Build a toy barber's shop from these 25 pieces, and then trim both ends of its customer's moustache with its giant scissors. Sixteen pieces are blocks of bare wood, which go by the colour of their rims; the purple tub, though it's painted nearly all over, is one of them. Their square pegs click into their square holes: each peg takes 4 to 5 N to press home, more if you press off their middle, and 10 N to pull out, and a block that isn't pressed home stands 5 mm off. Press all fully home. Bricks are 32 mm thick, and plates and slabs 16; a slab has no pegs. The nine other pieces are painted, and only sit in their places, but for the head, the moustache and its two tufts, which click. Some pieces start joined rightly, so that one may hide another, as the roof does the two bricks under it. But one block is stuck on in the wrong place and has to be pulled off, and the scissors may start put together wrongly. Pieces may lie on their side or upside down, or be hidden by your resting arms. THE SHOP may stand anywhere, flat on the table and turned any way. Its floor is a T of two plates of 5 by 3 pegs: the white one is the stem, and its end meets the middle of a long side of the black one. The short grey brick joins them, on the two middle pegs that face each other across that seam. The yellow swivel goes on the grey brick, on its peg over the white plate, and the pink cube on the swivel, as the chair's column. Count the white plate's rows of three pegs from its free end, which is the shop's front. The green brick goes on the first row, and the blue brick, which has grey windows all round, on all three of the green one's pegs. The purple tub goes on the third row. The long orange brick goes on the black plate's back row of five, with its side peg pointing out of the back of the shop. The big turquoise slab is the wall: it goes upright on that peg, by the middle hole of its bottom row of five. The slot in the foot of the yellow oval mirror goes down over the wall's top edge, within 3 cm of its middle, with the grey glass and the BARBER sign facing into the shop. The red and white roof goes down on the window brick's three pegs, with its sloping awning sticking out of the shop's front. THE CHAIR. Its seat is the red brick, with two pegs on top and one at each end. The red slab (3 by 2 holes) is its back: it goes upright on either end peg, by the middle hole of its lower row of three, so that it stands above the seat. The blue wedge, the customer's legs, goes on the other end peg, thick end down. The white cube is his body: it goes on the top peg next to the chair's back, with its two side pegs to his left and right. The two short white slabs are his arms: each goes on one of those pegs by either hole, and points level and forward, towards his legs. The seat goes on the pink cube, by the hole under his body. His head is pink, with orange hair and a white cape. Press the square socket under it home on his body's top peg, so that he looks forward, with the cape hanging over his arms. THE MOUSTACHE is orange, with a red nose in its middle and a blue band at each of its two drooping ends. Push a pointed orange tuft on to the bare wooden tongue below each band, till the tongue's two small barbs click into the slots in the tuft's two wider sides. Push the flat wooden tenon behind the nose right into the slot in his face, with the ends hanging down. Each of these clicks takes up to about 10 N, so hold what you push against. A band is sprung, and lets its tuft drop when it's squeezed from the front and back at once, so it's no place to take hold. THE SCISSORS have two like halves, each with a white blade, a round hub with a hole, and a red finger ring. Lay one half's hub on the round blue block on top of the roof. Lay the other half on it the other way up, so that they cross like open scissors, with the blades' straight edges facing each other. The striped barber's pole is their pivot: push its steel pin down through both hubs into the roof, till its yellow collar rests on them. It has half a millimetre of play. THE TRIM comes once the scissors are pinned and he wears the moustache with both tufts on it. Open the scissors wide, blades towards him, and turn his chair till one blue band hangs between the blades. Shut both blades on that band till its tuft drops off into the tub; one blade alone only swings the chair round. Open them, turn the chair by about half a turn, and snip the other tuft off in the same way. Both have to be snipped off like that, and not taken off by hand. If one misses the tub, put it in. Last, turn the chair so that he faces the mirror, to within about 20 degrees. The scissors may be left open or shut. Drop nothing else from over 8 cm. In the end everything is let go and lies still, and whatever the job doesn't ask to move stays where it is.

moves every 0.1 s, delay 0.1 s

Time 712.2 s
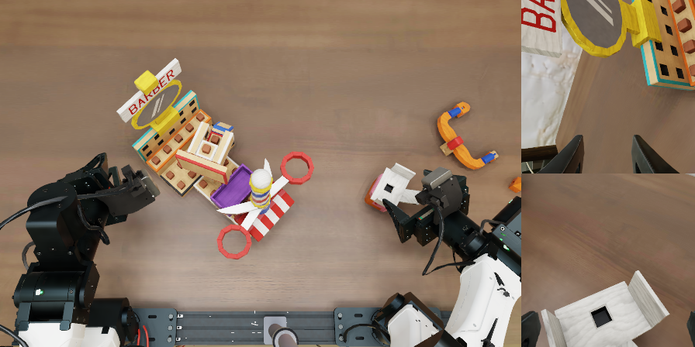C572 R569695307452546575583495556095 L439675312501549587533582454032

R494499497500488502500
R493499497500488502500
R492499497499487502500
R489500496499485502500
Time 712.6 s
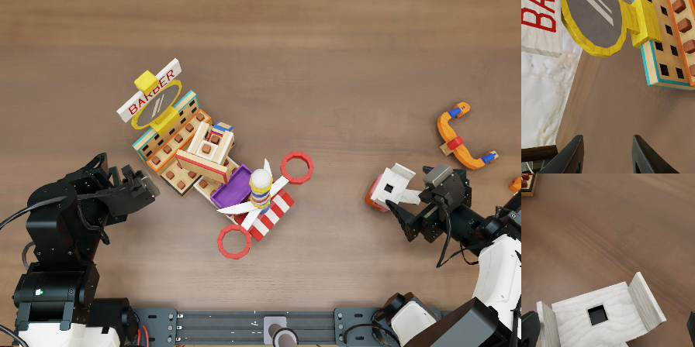C572 R570696307446546570577494563095 L439675312501549587533582454032

R489501496498485503500
R489501495498486503500
R490501494498486503500
R491502494497486503500
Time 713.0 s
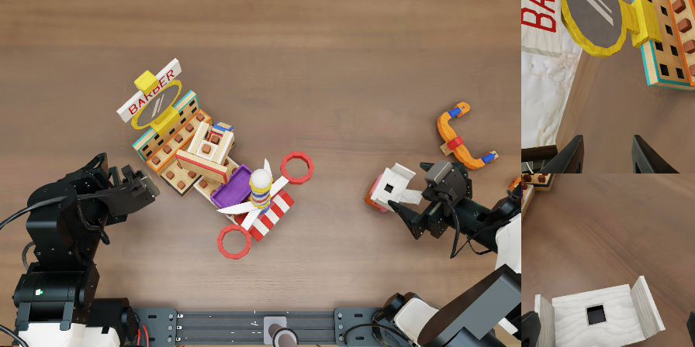C572 R570696308437547562568495573095 L439675312501549587533582454032

R492503494497486502500
R492504493496486501500
R492505493496486500500
R492507493495486500500
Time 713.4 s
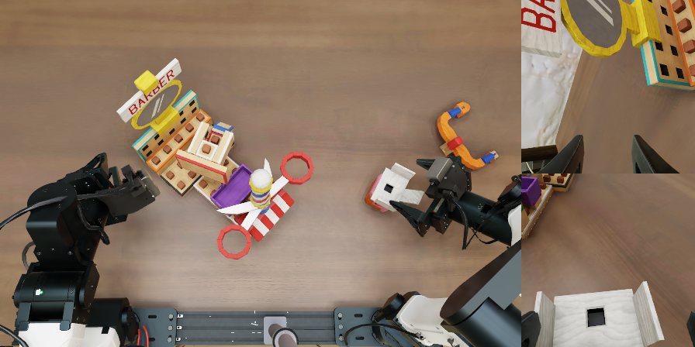C572 R569696309429545554559495580095 L439675312501549587533582454032

R488508495496489500500
R486509496497491499500
R485510497498494498500
R488510497498496498500
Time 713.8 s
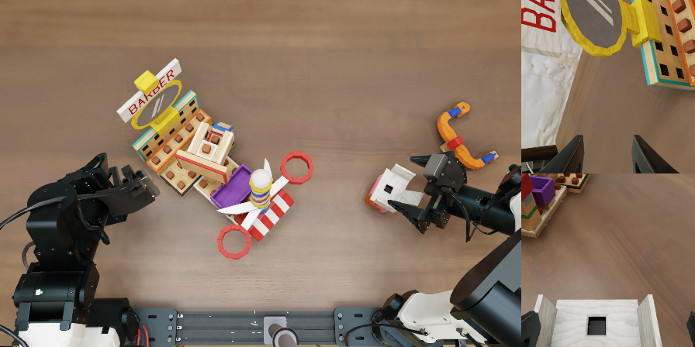C572 R568697310425545549553496585095 L439675312501549587533582454032

R490512497497497498500
R491513499498498497500
R490509498497499499500
R491506495495499501500
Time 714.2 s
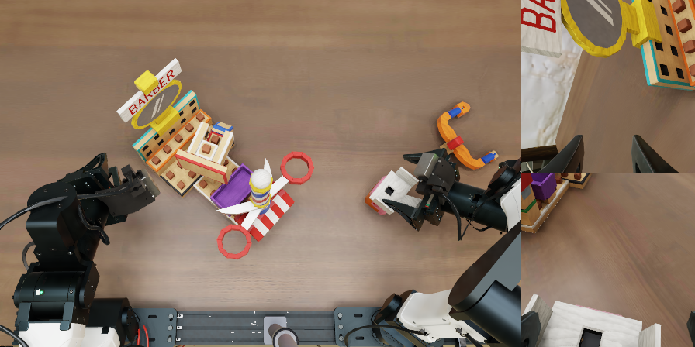C572 R565699311425546547549493587095 L439675312501549587533582454032

R493503494495500501500
R496501493495501501500
R497500492495501502500
R496500492495501502500
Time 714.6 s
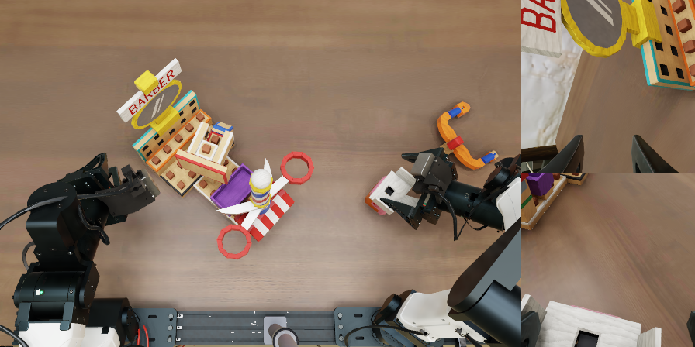C572 R565700312425547547549491587095 L439675312501549587533582454032

R495500492495501502500
R494500492495500502500
R494500491495500502500
R494500491495500503500
R494500491495500503500
R494500491495500503500
R494500491495500503500
R494500491495500503500
R494500491495500503500
R494500491495500503500
R494500492495500503500
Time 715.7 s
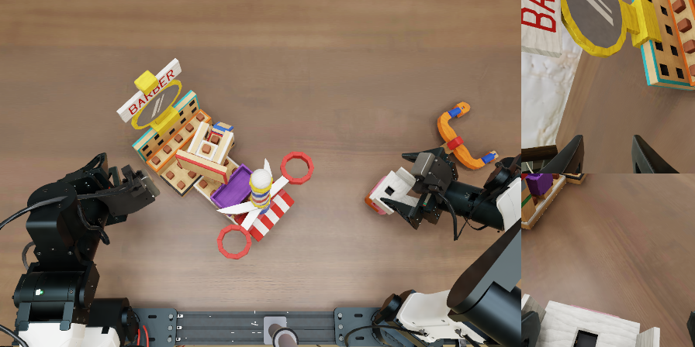C572 R565700312426547547549491586095 L439675312501549587533582454032

R495500493496500502500
R497500495497500501500
R497500496
R498500497
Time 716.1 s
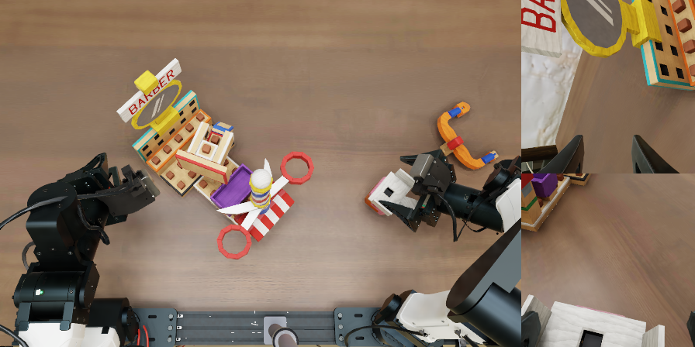C572 R564700311425547546550494587095 L439675312501549587533582454032

R498500497
R498500497
R498500497
R498500497
R498500498
R498500499
R499500499
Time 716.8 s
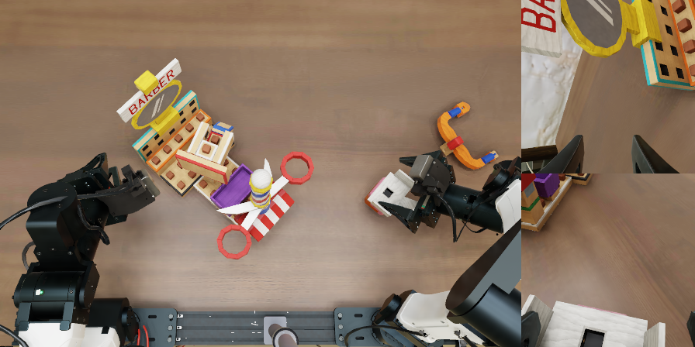C572 R564700310425548546549495587095 L439675312501549587533582454032

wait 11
R501502499499501500500
R501504498498501501500
R501505498497501501500
R502505499
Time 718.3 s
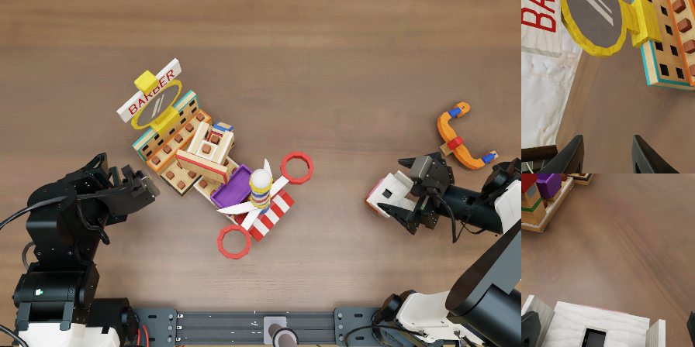C572 R563700309425548545550497587095 L439675312501549587533582454032

R502505499
R501504499
R502501501500500500500
R502498502501500499500
R503498502
R503498502
R503498503
R503498503
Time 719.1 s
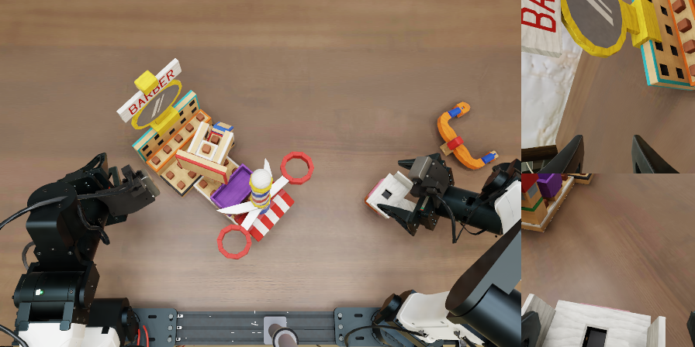C572 R563701309425548545550498586095 L439675312501549587533582454032

R503498503
R503498503
R503498503
R503499503
R503498503
R503499503
R503498503
R503498503
R503498503
R503499503
R503499503
R502499502
R502499502
R502499502
R502499502
R502499502
R502499502
R502499502
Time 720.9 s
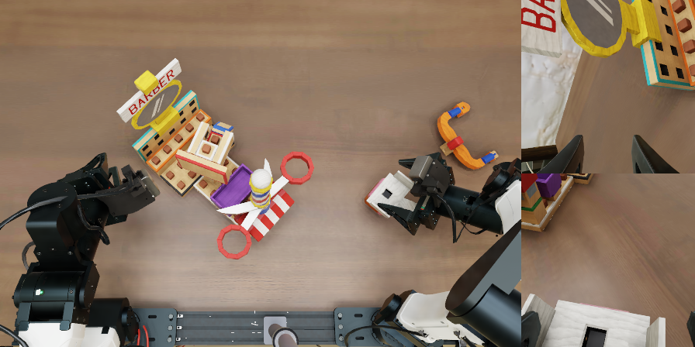C572 R564700309425548545550498586095 L439675312501549587533582454032

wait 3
R500502499
R500504499
R500505498499500501500
R499507498
R499507498
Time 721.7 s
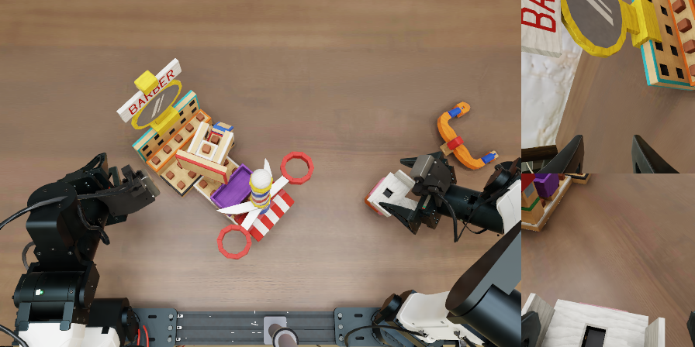C572 R564700310425548546551497586095 L439675312501549587533582454032

R498507498
R499503499500499500500
R499500500
hold
hold
hold
R498501499
R498501499
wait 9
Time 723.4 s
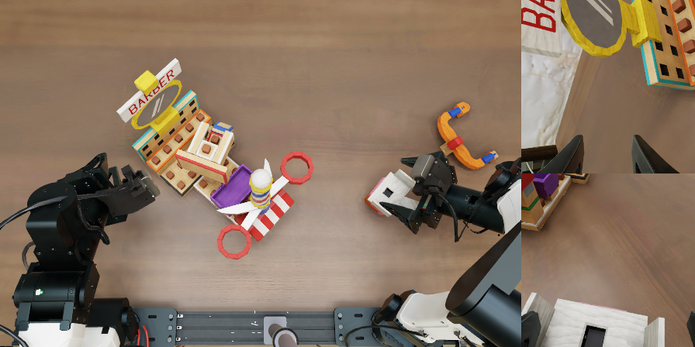C572 R564700310425548546550497586095 L439675312501549587533582454032

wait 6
R500501500500500500470
R500501500500500500470
R500501500500500500484
hold
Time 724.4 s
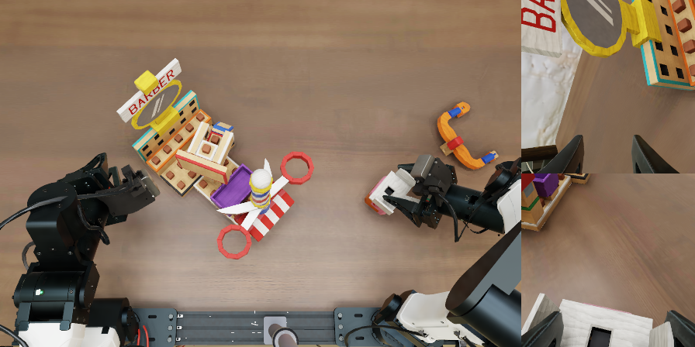C572 R564700310425548546550497586066 L439675312501549587533582454032

hold
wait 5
R500501500501500500530
R500501500501500500530
R500500500501500500516
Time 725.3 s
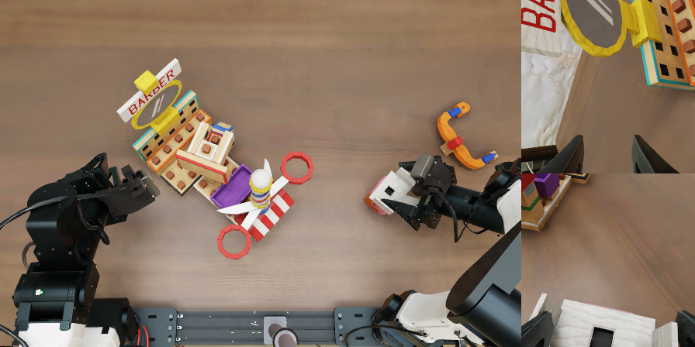C572 R564700310425548545550497586079 L439675312501549587533582454032

hold
R501499502
R501499502
R501499502
R501499502
R501498502
R501498502
R501498502
R501499502
R501499502
R501499502
R501499502
R501498502
R501498501
R501498501
R501499501
R504494500
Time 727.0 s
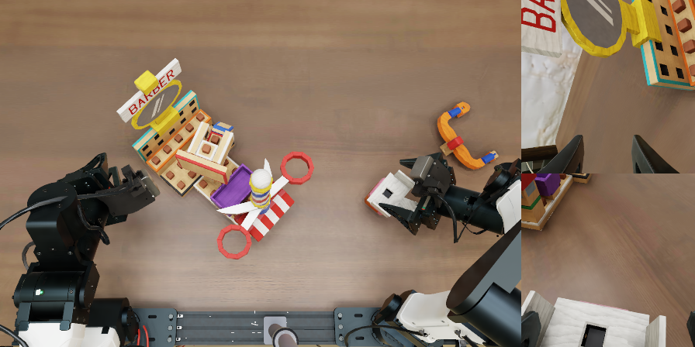C572 R564701309425548545550497586095 L439675312501549587533582454032

R507490499503500499500
R510488497
R511488495
R510488493
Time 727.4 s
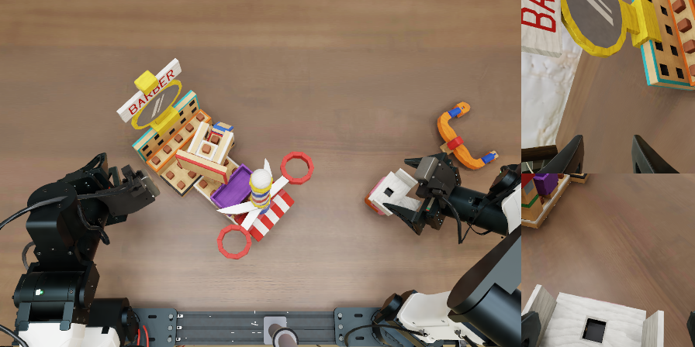C572 R566699309426548547550494586095 L439675312501549587533582454032

R509489492
R506492493
R505492493496500501500
R504493493495500502500
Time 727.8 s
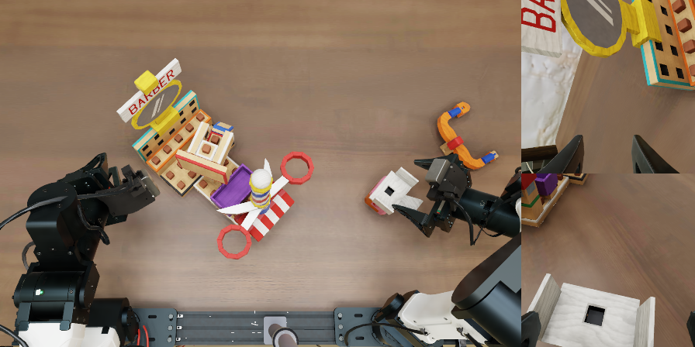C572 R569697308426547548551493586095 L439675312501549587533582454032

R506492493495501503500
R505494494495501502500
R505494494495502503500
R505493494494502503500
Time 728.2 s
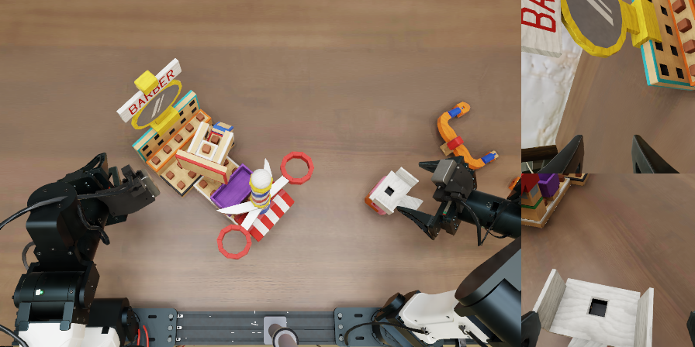C572 R571696306426547547552496585095 L439675312501549587533582454032

R506492495494502503500
R504494496495501502500
R501495496497500502500
R500496496497500501500
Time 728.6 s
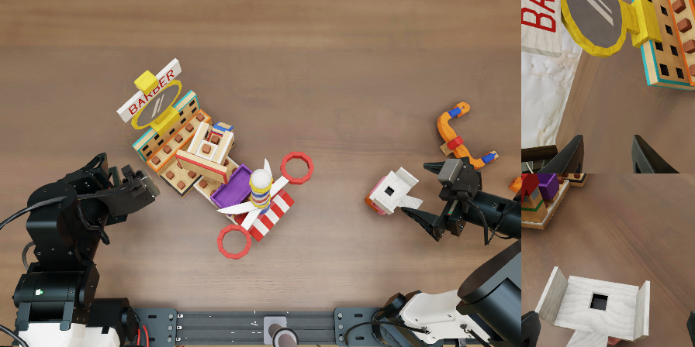C572 R573695306426548547554499584095 L439675312501549587533582454032

R500497497
R500497498
R500497498
R500497498
R500497498
R500497498
R500497498
R500497498
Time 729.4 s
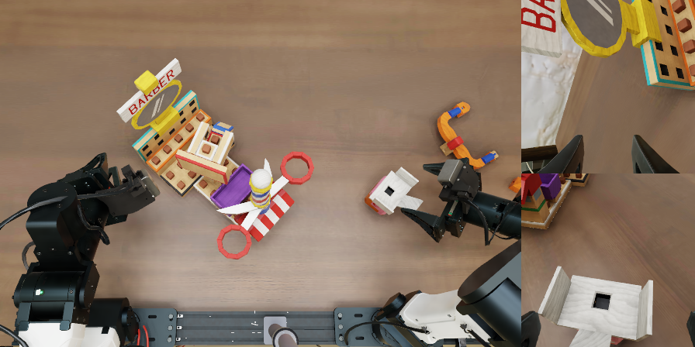C572 R572695305426548547553500585095 L439675312501549587533582454032

R501497499
R501497500
R501498500
hold
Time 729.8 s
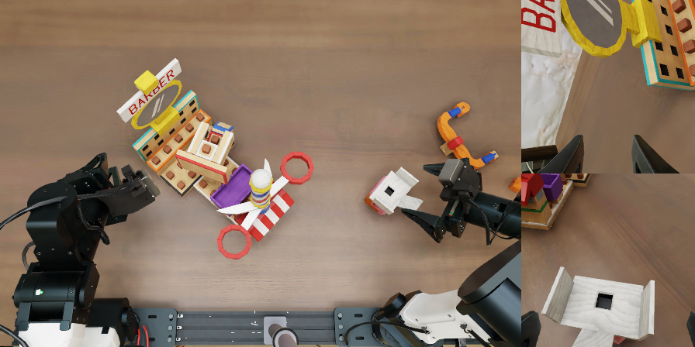C572 R572694305425548546553502585095 L439675312501549587533582454032

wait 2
R499499500
R496501499497501497500
R493503497494502493500
R490505496492505489500
R489507497492507486500
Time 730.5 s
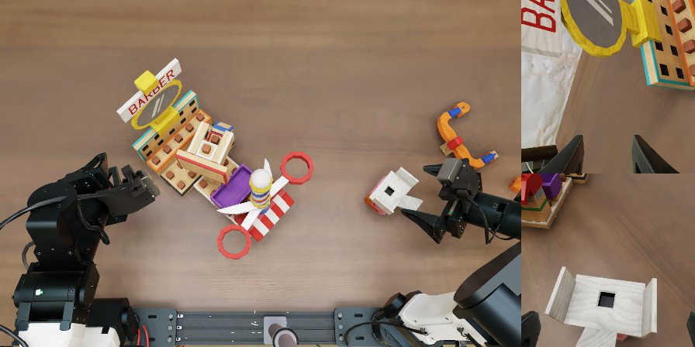C572 R572694305427550545554504584095 L439675312501549587533582454032

R492510500492510485500
R497510503493513486500
R501510506495513488500
R505508507498511491500
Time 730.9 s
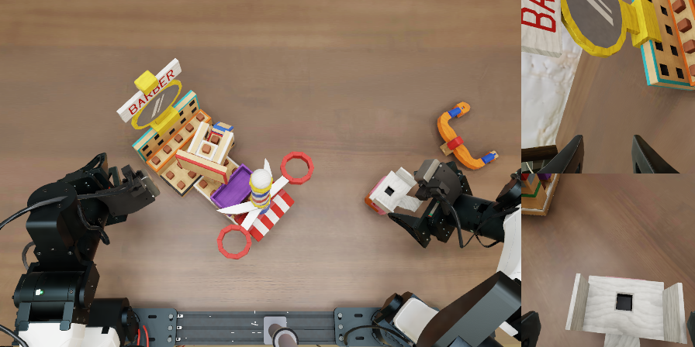C572 R567695302438565545560502580095 L439675312501549587533582454032

R506506507500508494500
R505505506501505496500
R503503506502502497500
R502502505502501497500
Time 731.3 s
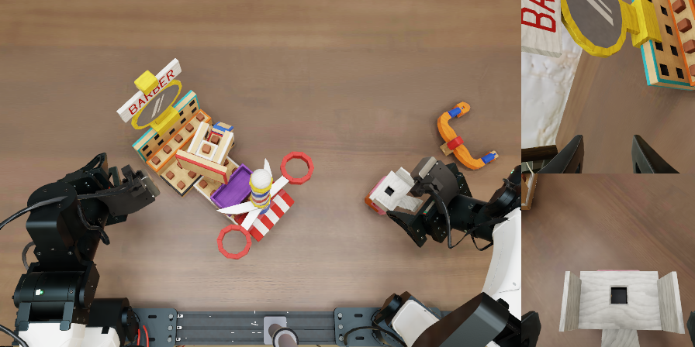C572 R568696303445569547567502575095 L439675312501549587533582454032

R501502505503500498500
R501501505503500498500
R501501505503500498500
R501501505503500498500
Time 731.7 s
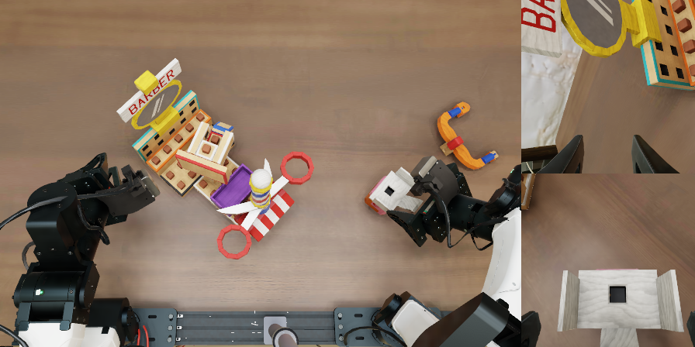C572 R568696303446569547567502574095 L439675312501549587533582454032

R501501505504500498500
R501501505504499497500
R501501505504499497500
R500501504504499498500
R500501504504499498500
R500501504503499498500
R499505507504499497500
R497509510505499496500
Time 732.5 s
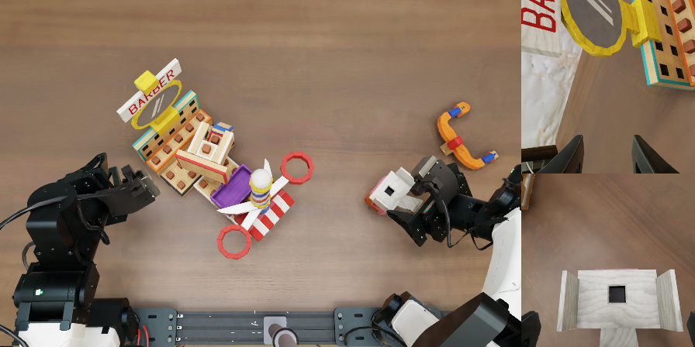C572 R568696303446569547567502574095 L439675312501549587533582454032

R494512512504499497500
R494511513504500497500
R497508513505500497500
R498508512504501497500
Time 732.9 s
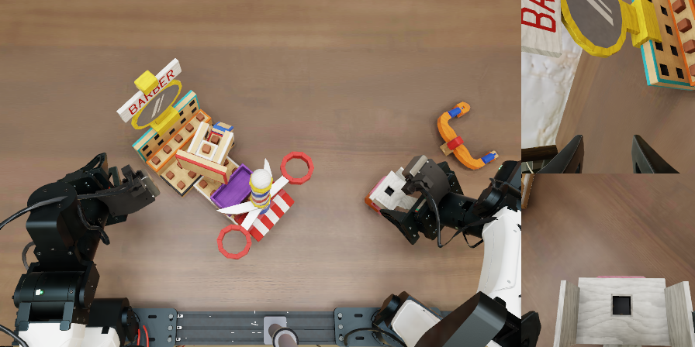C572 R566699304445570546566502575095 L439675312501549587533582454032

R498507511504501498500
R497507511504501498500
R498506510504501498500
R498506509503500498500
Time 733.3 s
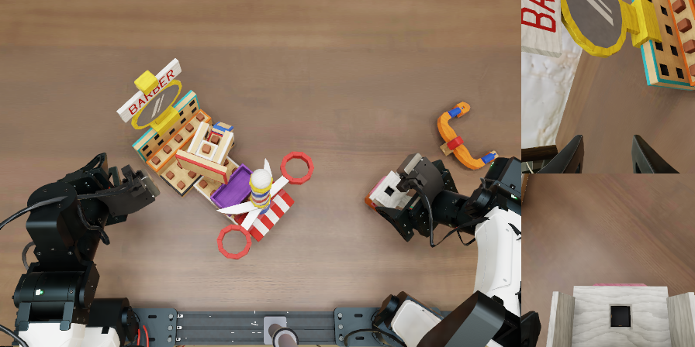C572 R564701306446570547567502574095 L439675312501549587533582454032

R498506509503500498500
R498505508503500499500
R499505506503500499500
R500504506503500499500
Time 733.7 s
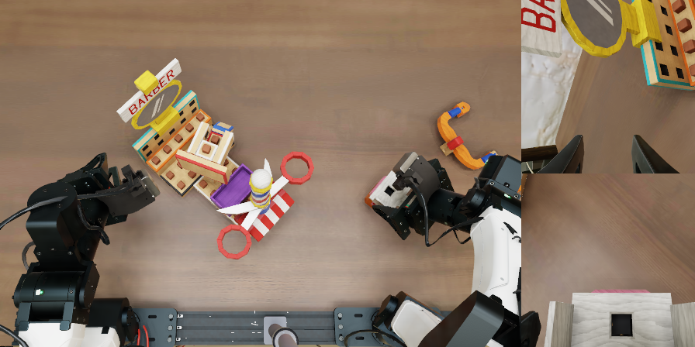C572 R564702307446570547567502574095 L439675312501549587533582454032

R500503505503500499500
R500503505503500499500
R500503505503500499500
R500503505503500499500
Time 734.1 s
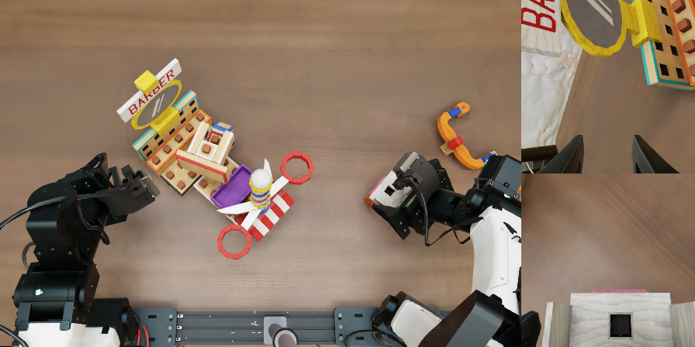C572 R564702307446570547567502574095 L439675312501549587533582454032

R500503505503500498500
R500503505503499498500
R500503504503499498500
R500502505503499499500
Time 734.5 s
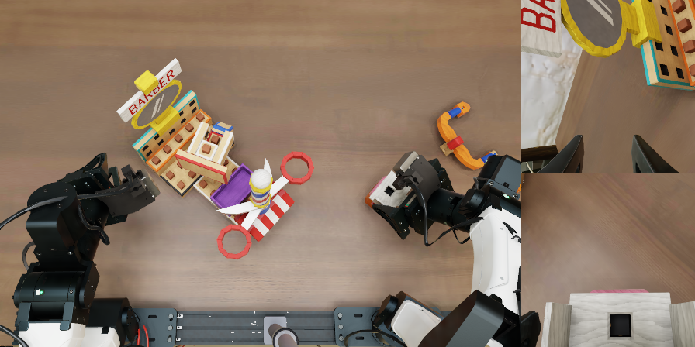C572 R564703307446570547568503574095 L439675312501549587533582454032

R500502505503499499500
R500502505503499499500
R500502505504499498500
R500501505504499498500
R500502504503499499500
R500501504503499499500
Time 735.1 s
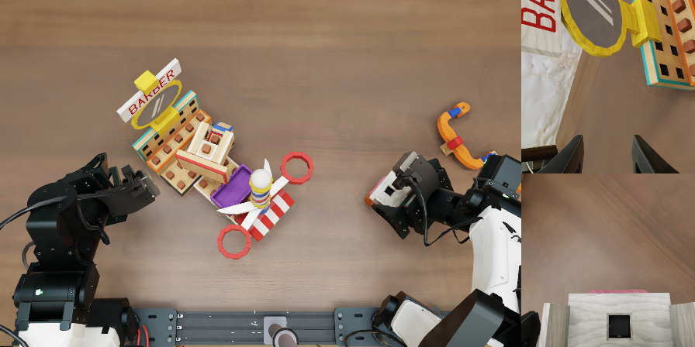C572 R564703307446570547567502574095 L439675312501549587533582454032

R500501504503499499500
R500501504503499499470
R500501503503499499470
R500501503503500499484
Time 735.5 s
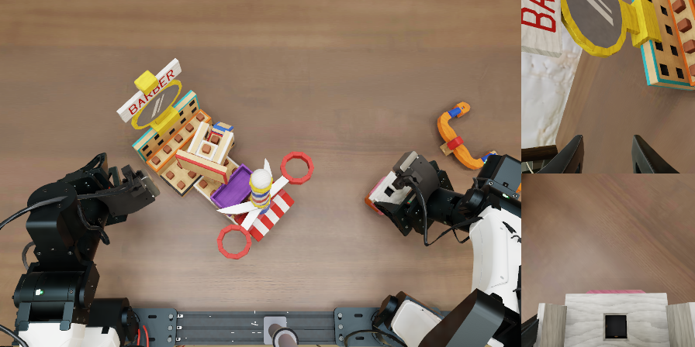C572 R564703307446570547567502574081 L439675312501549587533582454032

R499501503503500499485
R499501503503500499485
R499501503503499499485
R499501503503499499490
R499501503503499499490
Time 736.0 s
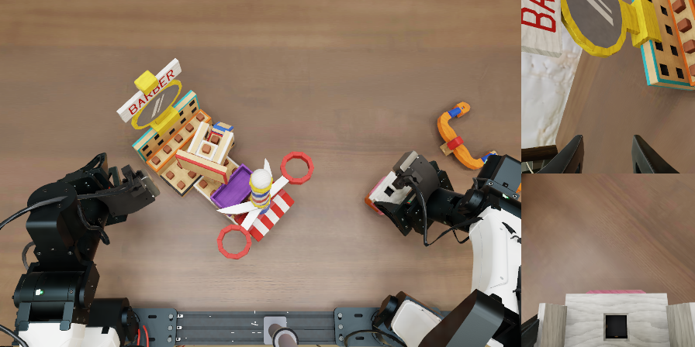C572 R564703307447570548568502573081 L439675312501549587533582454032

R499501503
R499501503
R499501503503499499490
R500501503
R500501503
R500501502
R500501502
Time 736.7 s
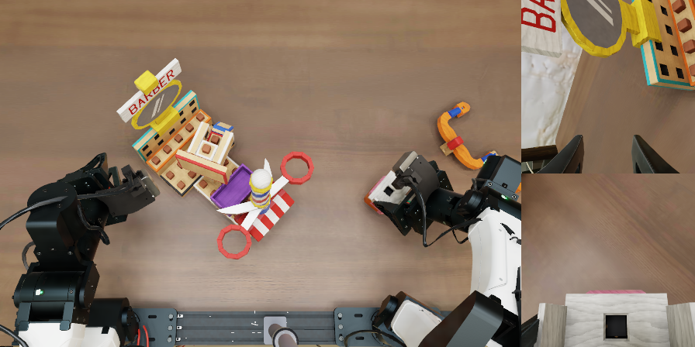C572 R564703308447570548568501573081 L439675312501549587533582454032

R501501502
R501501502
R501501502
R501501502
R501486502 L500500500500500500540
R501471501 L500501500499500500540
R501466501502500499490 L500500500500500500539
